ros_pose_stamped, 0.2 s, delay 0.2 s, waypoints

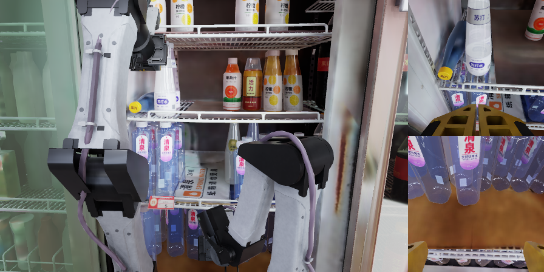R 288 -17 163, 86 0 -50, 3 -100 6, 81. L 206 153 661, 93 5 -36, 5 -100 0, 0. Camera -432 -16 651, 97 7 -22, 8 -100 0
right_pose: {position: {x: 0.2876, y: -0.0169, z: 0.1626}, orientation: {x: 0.867, y: 0.028, z: 0.498, w: 0.018}}
right_gripper: {position: 0.0806}
left_pose: {position: {x: 0.2060, y: 0.1529, z: 0.6613}, orientation: {x: -0.825, y: -0.023, z: -0.565, w: 0.014}}
left_gripper: {position: 0.0000}

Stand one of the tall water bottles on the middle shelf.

right_pose: {position: {x: 0.3212, y: -0.0020, z: 0.1232}, orientation: {x: 0.841, y: 0.011, z: 0.540, w: 0.029}}
right_gripper: {position: 0.0799}
left_pose: {position: {x: 0.2017, y: 0.1511, z: 0.6689}, orientation: {x: -0.820, y: -0.017, z: -0.572, w: 0.011}}
